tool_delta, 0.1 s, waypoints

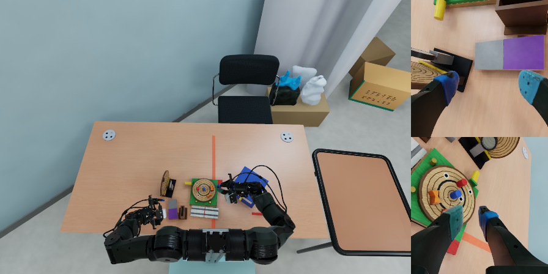R 65 1168 380, -88 43 18, -22 -72 65, 14. L -223 1235 298, 56 69 46, 14 47 -87, 61. Camera 1320, 0 86 51, 100 0 0

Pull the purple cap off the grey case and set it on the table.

R500500500500500501499 L504497517466492549501
